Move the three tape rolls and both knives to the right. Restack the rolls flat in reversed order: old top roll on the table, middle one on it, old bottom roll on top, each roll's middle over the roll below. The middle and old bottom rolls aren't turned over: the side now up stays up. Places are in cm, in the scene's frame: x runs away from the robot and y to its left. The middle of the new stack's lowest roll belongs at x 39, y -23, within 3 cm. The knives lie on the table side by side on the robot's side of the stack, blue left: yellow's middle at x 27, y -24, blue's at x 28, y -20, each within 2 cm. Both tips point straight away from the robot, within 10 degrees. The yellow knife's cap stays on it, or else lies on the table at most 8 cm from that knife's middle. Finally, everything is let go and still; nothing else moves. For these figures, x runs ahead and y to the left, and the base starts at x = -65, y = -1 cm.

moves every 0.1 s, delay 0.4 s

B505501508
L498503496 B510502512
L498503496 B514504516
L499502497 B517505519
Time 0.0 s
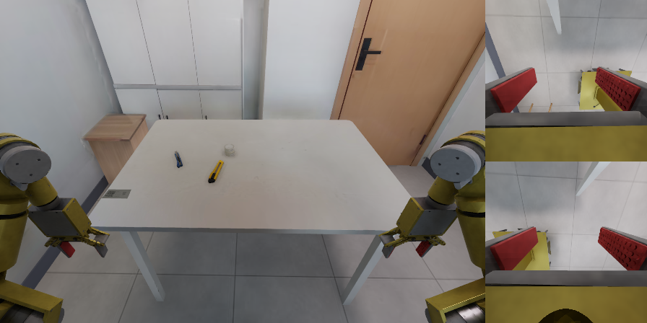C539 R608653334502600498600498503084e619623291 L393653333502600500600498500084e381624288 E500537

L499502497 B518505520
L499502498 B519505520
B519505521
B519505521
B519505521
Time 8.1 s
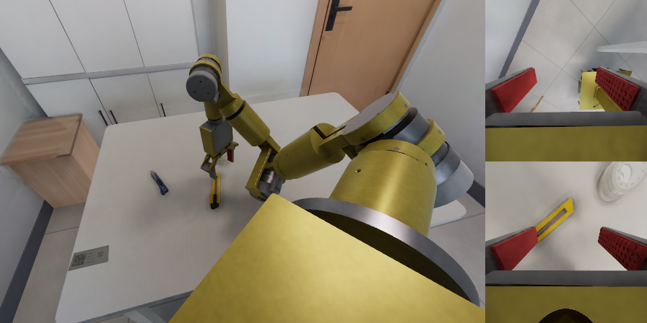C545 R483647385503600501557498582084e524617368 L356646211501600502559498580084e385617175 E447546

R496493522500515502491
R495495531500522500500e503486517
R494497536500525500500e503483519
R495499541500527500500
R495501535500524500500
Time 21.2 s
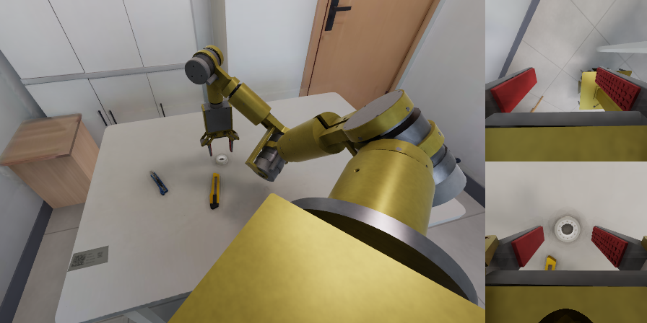C545 R479652412500600500596500528070e530608380 L356646211501600502559498581084e385617175 E446546

R502519501
R502518500
R501513499
R501507500500499500471
R501502500500499500471
R500500500500500500478
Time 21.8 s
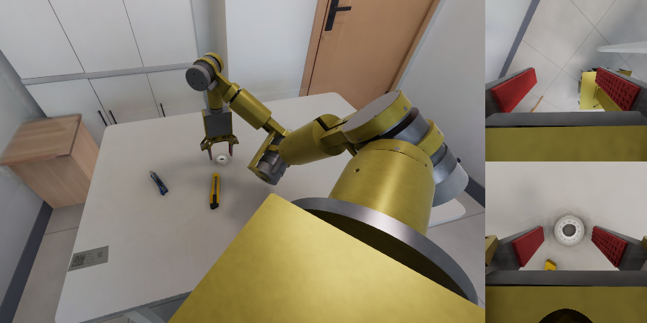C545 R479657412500600500596500529070e531611378 L356646211501600502559498581084e385617175 E446546

R500500500500500500495
R500500500500500500495
R499500500500500500495
R502493501500500500505
R505485502
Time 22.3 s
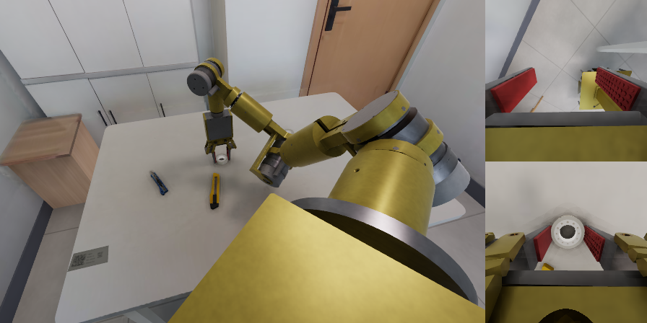C545 R480660412500600500596500529047e533612378 L356646211501600502559498581084e385617175 E446546

R517479509500503500500
R529476516500505500500
R542479523500507501500
R551482528500509501500
R555487529500509500500
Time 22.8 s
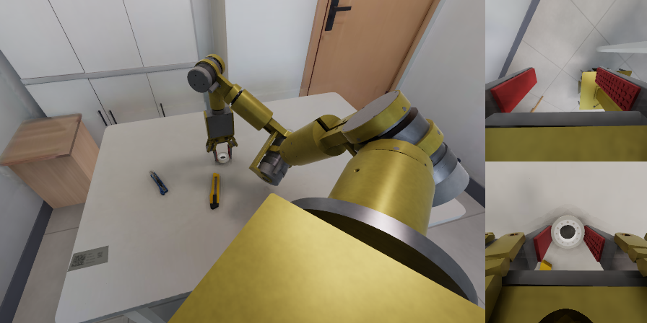C545 R481657412501600500596499529047e532611379 L356646211501600502559498581084e385617175 E446546

R557491530501509500500
R558496530501510500500
R559499529500510499500
R558502529500509499500
R557504529500509500500
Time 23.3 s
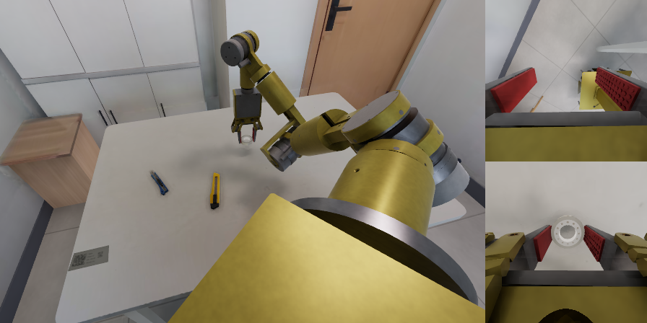C545 R507646426500600500599500515047e546607386 L356646211501600502559498581084e385617175 E446546

R549508524500508500500
R540511519500507500500
R527511513500505500500
R516510507
R508508503
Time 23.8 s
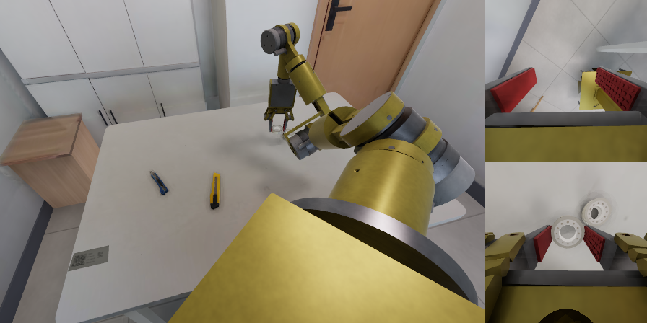C545 R535646441500600500600500499047e563604389 L356646211501600502559498581084e385617175 E446546

R503507501
R501505500
R500504500
R500502500
hold
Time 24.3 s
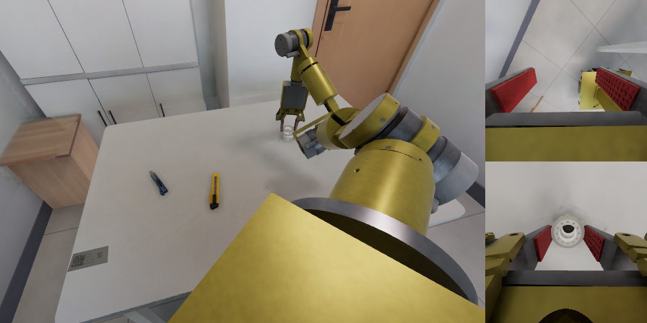C545 R548651447500600500600500493047e570604388 L356646211501600502559498581084e385617175 E446546

hold
hold
R500501500500501500525
R500500500500501500525
R500500500500500500520
R500500500500500500507
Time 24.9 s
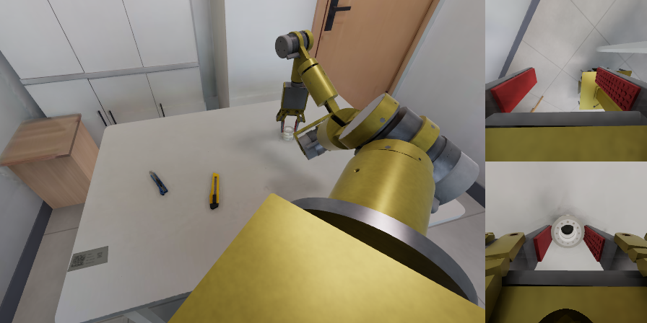C545 R548652448500600501600500492047e571604388 L356646211501600502559498581084e385617175 E446546

R494492495
R488484491
R474484480500499500500
R462487470500498500500
R453490463500497500484
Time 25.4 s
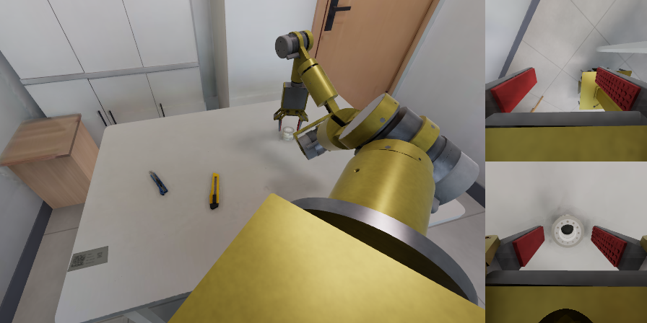C545 R548652447500600500600500492069e570604387 L356646211501600502559498581084e385617175 E446546

R449492458500497500484
R448496456500497501487
R448498454
R450499453500497501500
R450500452500497500500e464510482
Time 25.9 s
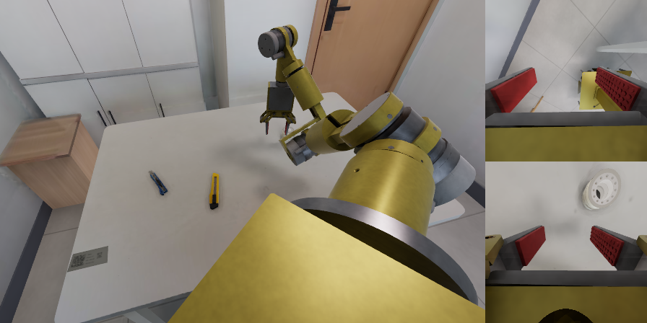C545 R531645432501600500600499494059e558608385 L356646211501600502559498581084e385617175 E446546

R451501451500497500500
R453502451500496500500
R453504450
R454506450500498501500
R461508455500497501500
